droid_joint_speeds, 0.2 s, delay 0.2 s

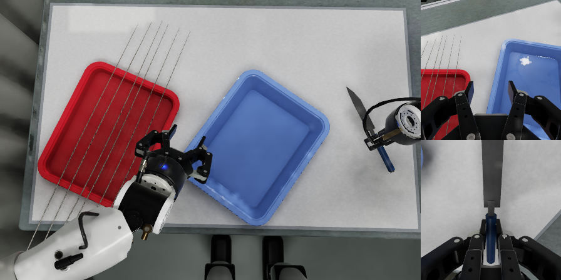R joints -67 -30 105 -62 -3 7 59, 409 -272 57, -10 -4 -99, 43 -91 -1, 15. L joints -31 47 -61 -119 -40 39 -42, 398 164 178, 67 -26 -70, -37 -93 -1, 59. Camera 290 113 837, 15 1 -99, 2 -100 -1

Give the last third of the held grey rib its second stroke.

[0.12, 0.15, 0.01, 0.32, 0.01, -0.15, -0.10, 1.00, 0.18, -0.23, 0.14, -0.15, -0.51, 0.12, -0.46, 0.32]
